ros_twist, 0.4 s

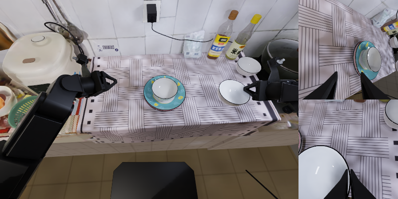R 512 -359 134, 60 21 -78, 14 -98 -15, 4. L 525 175 159, 56 -53 -63, -5 -79 61, 38. Base. Camera 219 27 572, 49 0 -87, 0 -100 -1

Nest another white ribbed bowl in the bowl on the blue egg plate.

right_twist: {linear: {x: 0.032, y: 0.140, z: 0.026}, angular: {x: -0.02, y: 0.00, z: 0.00}}
right_gripper: {position: 0.000}
left_twist: {linear: {x: 0.000, y: 0.000, z: 0.000}, angular: {x: 0.00, y: 0.00, z: 0.00}}
left_gripper: {position: 0.040}
cmd_vel: {linear: {x: 0.000, y: 0.000}, angular: {z: 0.000}}
